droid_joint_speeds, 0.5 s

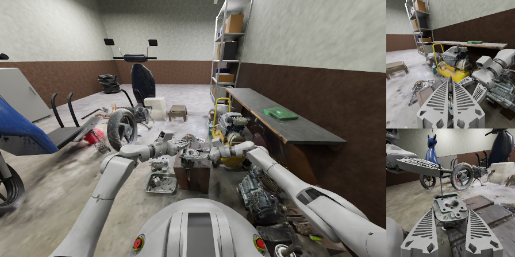R joints -27 -32 -28 -78 23 -18 57, 570 8 101, 26 88 -40, 93 -35 -15, 103. L joints 55 20 -1 -129 -7 48 -39, 568 66 214, 68 -63 -36, -68 -73 -1, 12. Base. Camera 37 26 663, 84 0 -54, 0 -100 0

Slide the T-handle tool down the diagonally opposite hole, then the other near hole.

[0.00, 0.00, 0.00, 0.00, 0.00, 0.00, 0.00, 0.19, -0.27, 0.01, 0.00, -0.17, -0.05, 0.44, -0.02, 1.00, 0.000, 0.000, 0.000]
